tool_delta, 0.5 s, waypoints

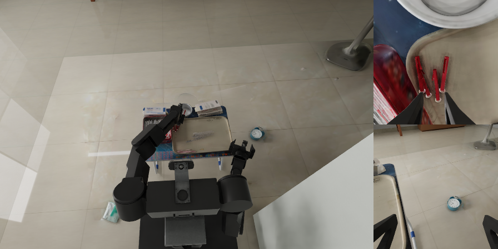R 321 1207 598, 34 30 89, 93 0 -36, 99. L -100 1247 771, -7 100 5, 96 8 -27, 24. Camera 1294, -2 85 52, 100 2 0

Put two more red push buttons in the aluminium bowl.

R500500500500500500499 L499509537500496500501
